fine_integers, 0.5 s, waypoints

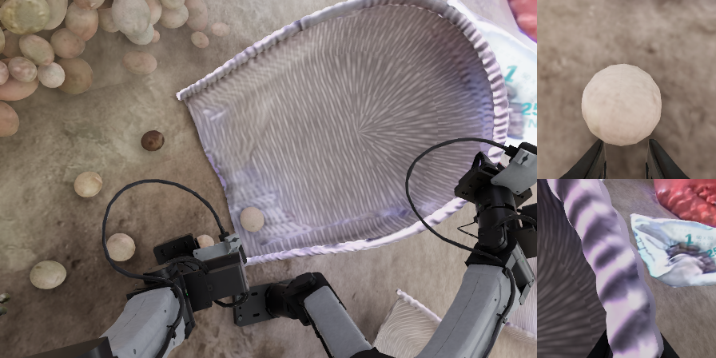R 234 -568 348, 73 -60 -33, -44 -78 44, 21. L 112 -124 22, 22 -51 -83, -94 -34 -4, 25. Camera 156 194 721, 10 -58 -80, -9 -81 58
23395,-56754,34798,21360,-2200,12628,2139,11151,-12404,2175,22375,-15884,7126,2550

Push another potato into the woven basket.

22912,-56693,33824,21607,-2099,12030,0,11465,-17062,1175,20188,-17754,6157,2422
